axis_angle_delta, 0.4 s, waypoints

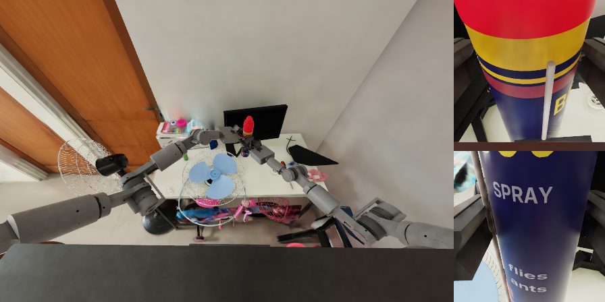R 763 -102 237, 85 46 -26, 48 -88 0, 54. L 765 -107 300, 48 -77 -43, -86 -51 -4, 65. Base. Camera 106 2 929, 64 2 -76, 1 -100 -1

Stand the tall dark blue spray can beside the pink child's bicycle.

right position: -0.1 -0.1 -0.2; rotation: -0.44 0.87 -0.20 0.2; gripper: 1.3
left position: -2.4 3.6 4.5; rotation: 0.98 0.05 0.17 0.8; gripper: 7.4
base: 0.0 0.0 -0.2
